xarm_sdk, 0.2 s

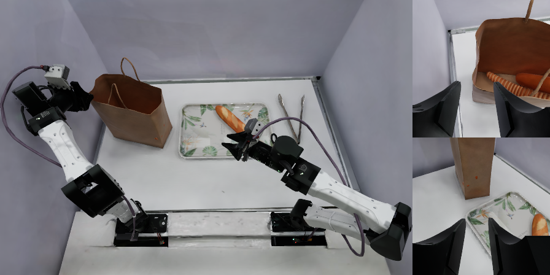R 209 -27 308, 55 83 -3, 83 -55 7, 31. L 387 483 340, 94 -16 -31, -16 -99 2, 45. Camera -162 32 969, 50 1 -87, -1 -100 -2
right.set_servo_cartesian([209.1, -27.4, 307.6, 115.3, -85.5, 121.3])
right.set_gripper_position(313)
left.set_servo_cartesian([387.3, 483.1, 340.0, 176.6, -71.9, -6.2])
left.set_gripper_position(457)

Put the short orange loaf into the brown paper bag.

right.set_servo_cartesian([209.1, -27.4, 307.3, 116.5, -85.4, 120.1])
right.set_gripper_position(304)
left.set_servo_cartesian([361.1, 478.5, 347.6, 177.2, -73.3, -6.2])
left.set_gripper_position(463)
